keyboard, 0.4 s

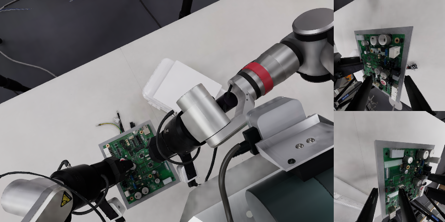R -18 750 35, -41 88 -24, -79 -47 -38, 42. L -130 732 -18, 44 87 20, -76 49 -43, 67. Camera 933, 0 98 19, 100 0 0

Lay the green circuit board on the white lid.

R> d11 r1 w20 q2 x5 L> d13 w18 q2 x5
